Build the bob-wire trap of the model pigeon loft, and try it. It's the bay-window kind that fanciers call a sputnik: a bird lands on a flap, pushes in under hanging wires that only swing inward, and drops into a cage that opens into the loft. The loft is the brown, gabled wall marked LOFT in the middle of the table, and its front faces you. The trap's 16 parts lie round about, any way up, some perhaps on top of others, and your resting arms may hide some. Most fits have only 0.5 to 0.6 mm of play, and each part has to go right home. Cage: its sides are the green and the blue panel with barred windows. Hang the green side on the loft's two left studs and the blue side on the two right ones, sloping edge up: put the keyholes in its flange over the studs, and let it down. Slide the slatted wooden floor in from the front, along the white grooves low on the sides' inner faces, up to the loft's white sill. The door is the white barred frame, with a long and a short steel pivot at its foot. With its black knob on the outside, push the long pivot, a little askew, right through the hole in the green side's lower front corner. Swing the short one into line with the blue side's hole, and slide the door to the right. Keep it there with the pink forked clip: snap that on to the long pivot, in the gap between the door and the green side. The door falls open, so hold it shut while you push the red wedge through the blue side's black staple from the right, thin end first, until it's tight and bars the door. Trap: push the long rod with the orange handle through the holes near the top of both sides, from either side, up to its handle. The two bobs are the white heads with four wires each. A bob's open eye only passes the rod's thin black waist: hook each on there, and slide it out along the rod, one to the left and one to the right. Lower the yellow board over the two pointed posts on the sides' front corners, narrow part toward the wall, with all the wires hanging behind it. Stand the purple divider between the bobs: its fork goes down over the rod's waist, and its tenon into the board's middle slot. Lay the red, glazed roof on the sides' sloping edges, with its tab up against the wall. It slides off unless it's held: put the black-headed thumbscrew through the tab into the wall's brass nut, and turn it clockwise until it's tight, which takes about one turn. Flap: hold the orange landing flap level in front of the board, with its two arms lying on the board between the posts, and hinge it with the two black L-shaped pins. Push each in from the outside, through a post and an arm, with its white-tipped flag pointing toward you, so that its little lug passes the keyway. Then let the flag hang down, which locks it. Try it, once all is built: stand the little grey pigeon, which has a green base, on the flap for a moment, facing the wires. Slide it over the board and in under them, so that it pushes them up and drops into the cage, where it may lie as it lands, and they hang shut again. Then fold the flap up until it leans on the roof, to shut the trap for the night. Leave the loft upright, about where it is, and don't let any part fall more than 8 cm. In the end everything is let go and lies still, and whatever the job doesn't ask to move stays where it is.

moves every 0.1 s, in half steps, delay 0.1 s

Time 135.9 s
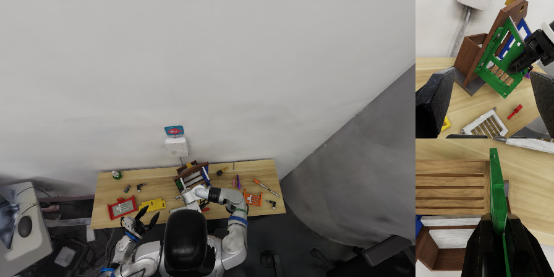C564 R477770307490597523409500459008e526719290 L443751286553514584581462456063e416715216

R464500509500522500493
R463500511500522500493
R467500517500524500493e456484503
R480500513500514500493e472482506
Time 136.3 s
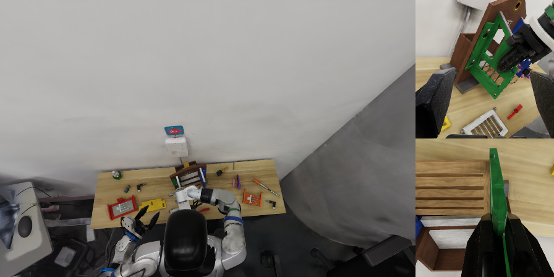C564 R470770308493597524404500472008e519719289 L443751286553514584581462456063e416715216

R482500509500512500493
R480500508500512500493
R482500513500514500493
R487500509500508500493
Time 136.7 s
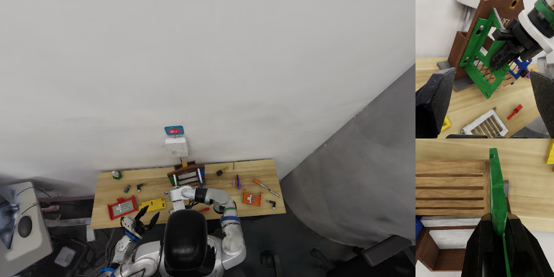C564 R466770309495597524402500480008e514718289 L443751286553514584581462456063e416715216

R489500508500506500493
R489498508500508500493
R487498509500508500493
R488498512500510500493
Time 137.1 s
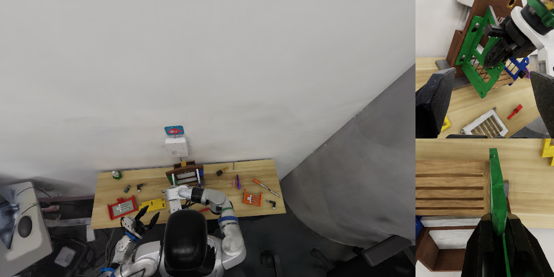C564 R464770310496597525401500484008e510717289 L443751286553514584581462456063e416715216

R491500509501508498493
R495498506
R500498504e497486505
R503498504e502488505
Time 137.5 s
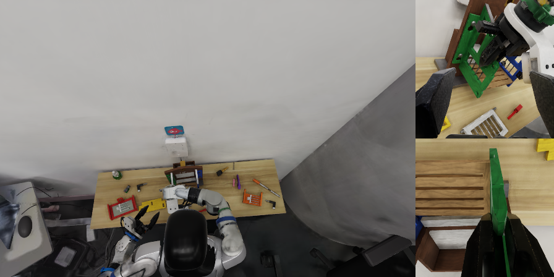C564 R462770311497597525401500488008e508716288 L443751286553514584581462456063e416715216

hold
hold
hold
R500498500500498500515
R502500501500498500515
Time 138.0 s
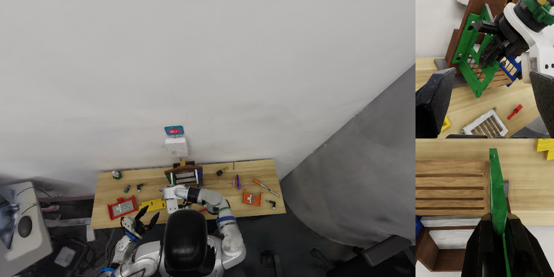C564 R462769311497597525401500488015e508716288 L443751286553514584581462456063e416715216

R502500501500498500511
R504502500
hold
hold
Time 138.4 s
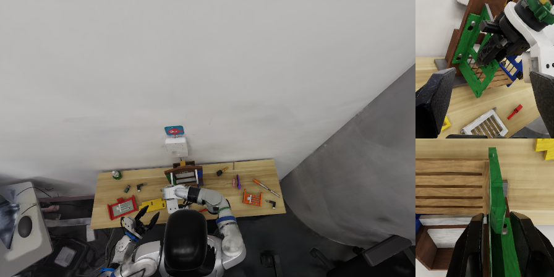C564 R462769311497597525401500487021e509715289 L443751286553514584581462456063e416715216

hold
R503478495
R504454488
R500432482
R495422478
R497426479e512454517
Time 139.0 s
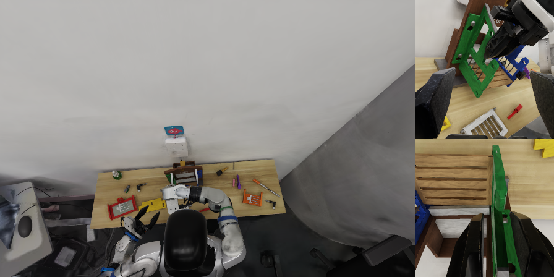C564 R463760309497597525401501486021e510711291 L443751286553514584581462456063e416715216

R496434480e508448515
R500464482
R502490487
hold
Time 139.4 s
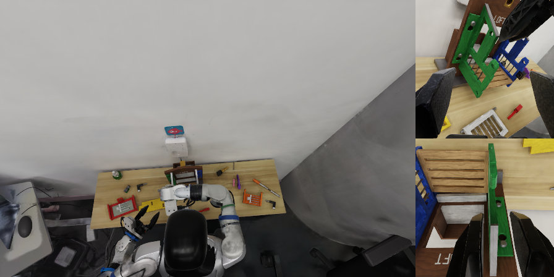C564 R463752306496597525401500486021e511706292 L443751286553514584581462456063e416715216

hold
hold
R505504494506492501479
R509508487512478499479
